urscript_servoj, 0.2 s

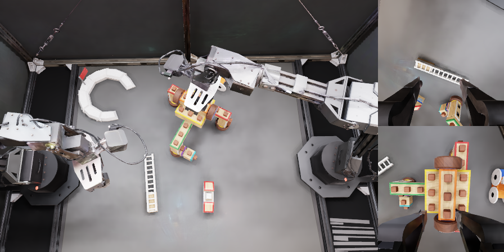R joints -20 17 -19 -1 82 10, 163 -34 208, 5 17 -98, 88 -48 -4, 40. L joints 3 -29 37 -12 71 -22, -35 236 187, -20 -20 -96, 88 40 -26, 55. Camera -146 0 925, 31 0 -95, -3 -100 -1
servoj([-0.3551, 0.3030, -0.3290, -0.0126, 1.4369, 0.1665]) # right
rq_move(73) # right
servoj([0.0441, -0.5032, 0.6454, -0.2055, 1.2468, -0.3847]) # left
rq_move(7) # left

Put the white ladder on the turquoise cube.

servoj([-0.3325, 0.2186, -0.2505, -0.0129, 1.4464, 0.1565]) # right
rq_move(74) # right
servoj([0.0701, -0.4514, 0.6292, -0.2551, 1.2331, -0.4391]) # left
rq_move(2) # left
